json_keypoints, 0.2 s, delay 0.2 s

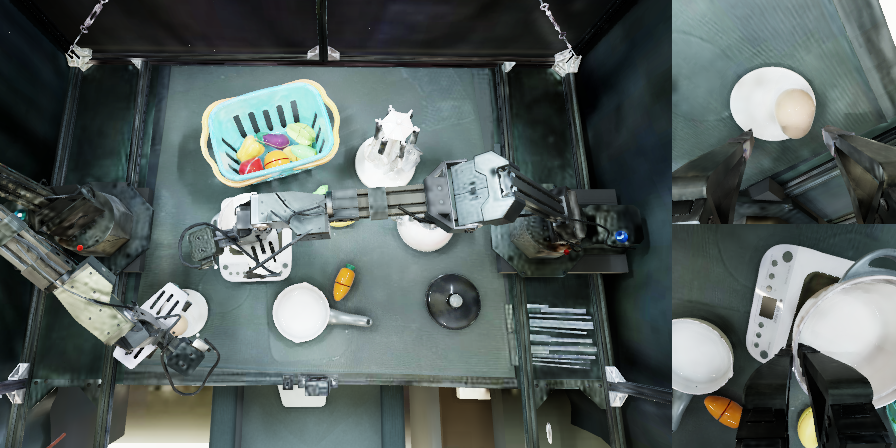R -55 121 110, -7 21 -97, 95 31 0, 2. L -192 292 69, 1 2 -100, -82 57 0, 60. Camera -197 -25 908, 23 -1 -97, 0 -100 1
{"right": {"points": [-46.3, 95.1, 226.8, -65.2, 117.1, 109.9, -43.9, 124.1, 109.9]}, "left": {"points": [-193.8, 290.2, 188.7, -224.9, 314.9, 68.6, -159.0, 269.2, 68.9]}}

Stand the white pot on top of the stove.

{"right": {"points": [-44.6, 95.6, 202.1, -60.1, 117.2, 84.6, -41.1, 123.5, 85.0]}, "left": {"points": [-193.7, 290.1, 188.9, -224.9, 314.8, 68.8, -159.0, 269.1, 69.1]}}
